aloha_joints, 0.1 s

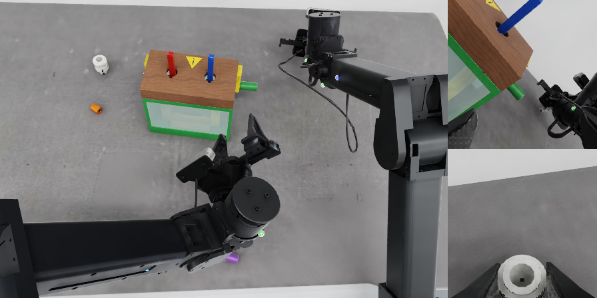R joints 7 136 98 7 17 10, 637 -279 43, 82 -20 -54, -23 -97 1, 30. L joints -67 107 58 34 -61 -64, 312 -61 167, 98 -10 -15, 5 -64 76, 70. Camera 1 4 704, 46 -7 -89, -4 -100 5
[-1.168, 1.873, 1.020, 0.602, -1.068, -1.113, 0.61, 0.130, 2.368, 1.710, 0.114, 0.302, 0.181, 0.26]

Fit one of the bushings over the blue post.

[-1.012, 1.638, 1.027, 0.234, -0.709, -1.298, 0.62, 0.183, 2.232, 1.677, 0.044, 0.349, 0.206, 0.00]
